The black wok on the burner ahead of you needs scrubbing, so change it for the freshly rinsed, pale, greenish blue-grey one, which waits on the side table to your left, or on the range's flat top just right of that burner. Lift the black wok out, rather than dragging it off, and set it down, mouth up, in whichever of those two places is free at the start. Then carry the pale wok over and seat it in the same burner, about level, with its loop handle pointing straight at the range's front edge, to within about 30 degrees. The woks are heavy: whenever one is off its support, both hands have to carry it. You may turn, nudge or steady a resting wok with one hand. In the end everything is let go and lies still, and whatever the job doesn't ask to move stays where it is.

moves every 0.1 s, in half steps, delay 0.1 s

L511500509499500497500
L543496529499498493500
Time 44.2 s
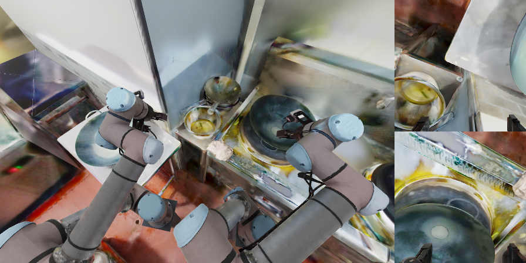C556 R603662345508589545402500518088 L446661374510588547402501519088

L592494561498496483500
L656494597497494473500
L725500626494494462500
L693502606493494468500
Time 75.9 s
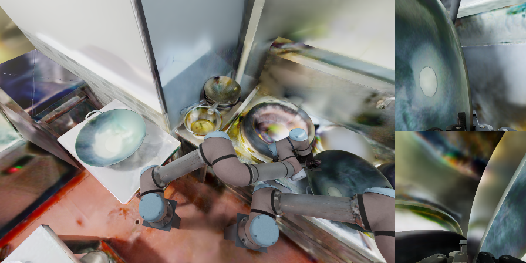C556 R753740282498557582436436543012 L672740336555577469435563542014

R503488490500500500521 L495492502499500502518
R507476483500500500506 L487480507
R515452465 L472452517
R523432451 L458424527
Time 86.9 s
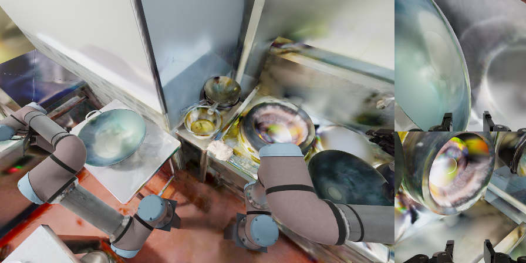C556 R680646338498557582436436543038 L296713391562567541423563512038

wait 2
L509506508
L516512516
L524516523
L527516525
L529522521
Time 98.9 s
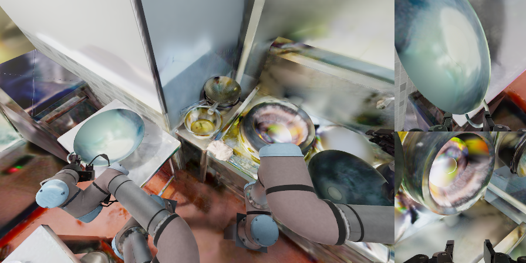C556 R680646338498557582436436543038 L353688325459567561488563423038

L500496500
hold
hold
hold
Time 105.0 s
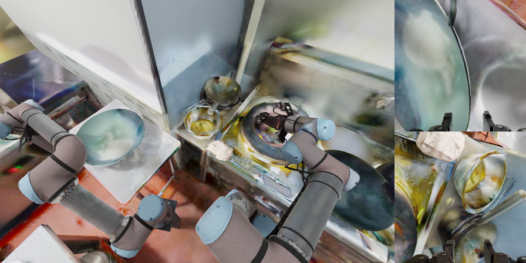C556 R574671379459564566423438512038 L294712387559573534423563499038

R246562429499468502500
R302550437499474502500
R304550424501474503500
R323548419501476503500
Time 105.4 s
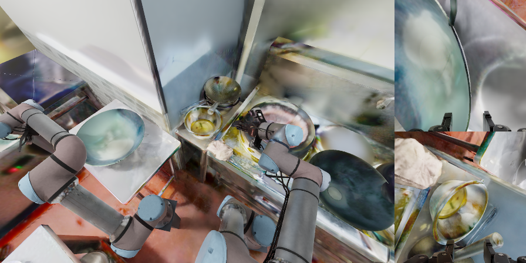C556 R545678372451564560422438503038 L294712387559573534423563499038

R341544420501480503500
R373536431501484503500
R416524450502490501500
R450514470500494500500
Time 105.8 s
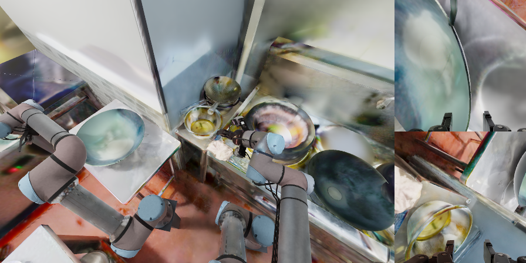C556 R526683363446563556423437496038 L294712387559573534423563499038

R475508484
R489504491
R495504497
R497502498
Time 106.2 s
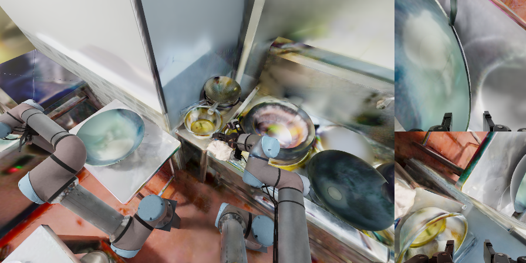C556 R522684360445563555423437494038 L294712387559573534423563499038

hold
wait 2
R498500503
R490500513497500498500
R476500526493498496500
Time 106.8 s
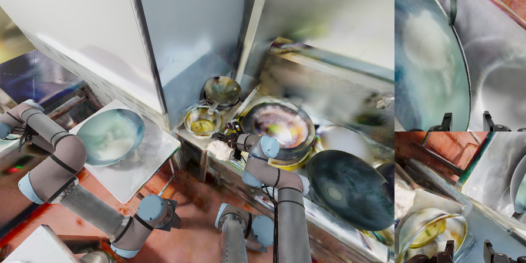C556 R521685360445563554423437494038 L294712387559573534423563499038

R457500544488498493500
R431502565484500491500
R401508587482502487500
R365516605483504486500
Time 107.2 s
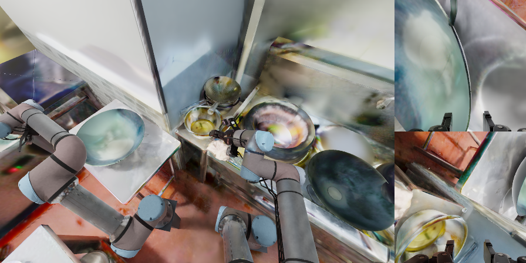C556 R517685365446567551421439497038 L294712387559573534423563499038

R322526616486508485500
R279540619489510487500
R316534591493510492500
R280544581497512494500
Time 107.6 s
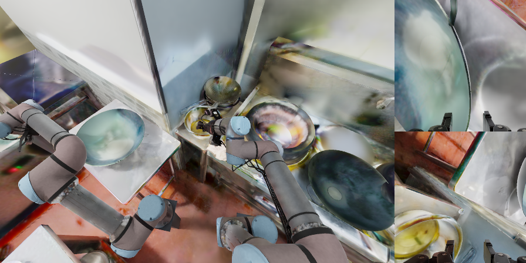C556 R498688378451573547417444503038 L294712387559573534423563499038

R248556565501512498500
R294546545503510499500
R257560528505512503500
R234570504506514506500
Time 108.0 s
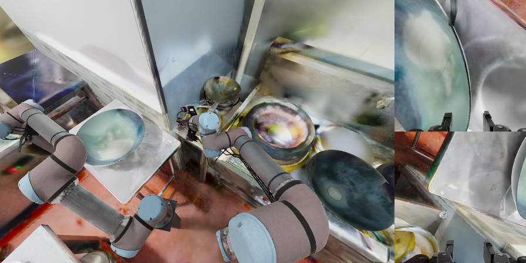C556 R472694386455575549417445507038 L294712387559573534423563499038

R284558496506510506500
R264566475507512508500
R264570455508512511500
R266574439507512513500
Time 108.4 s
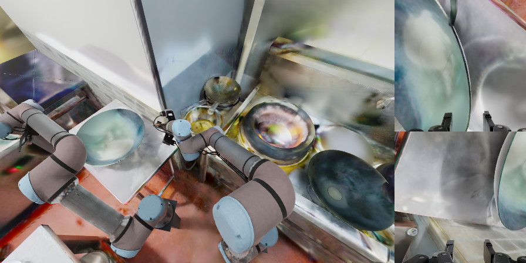C556 R444702386456573553418443510038 L294712387559573534423563499038

R287568433506510515500
R335556442505508512500
R392536460504504509500
R436522475502502505500
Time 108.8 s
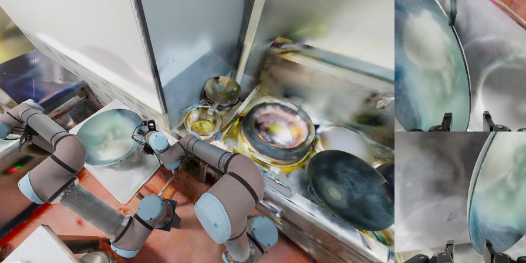C556 R418710379455569557422439512038 L294712387559573534423563499038

R467510489
R484504496
R494502499
hold
